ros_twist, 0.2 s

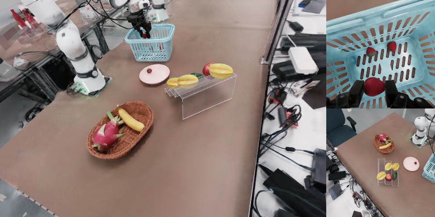R 201 411 161, 1 16 -99, 100 -8 0, 35. Camera 880 -591 706, -38 57 -73, 90 41 -15

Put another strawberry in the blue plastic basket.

twist: {linear: {x: -0.031, y: 0.056, z: -0.132}, angular: {x: 0.05, y: -0.01, z: 0.42}}
gripper: {position: 0.000}
